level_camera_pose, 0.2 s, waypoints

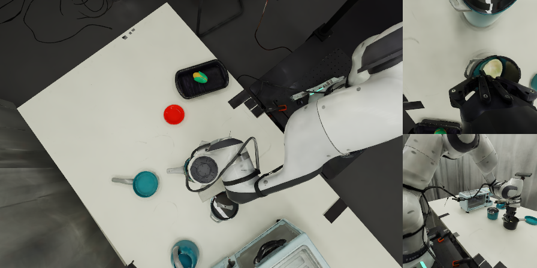R 6 810 -27, 1 100 0, -88 1 -48, 3. Camera 869, 0 99 14, 100 0 0
R502702243501600500412501452003

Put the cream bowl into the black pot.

R502702244501600500412500452015
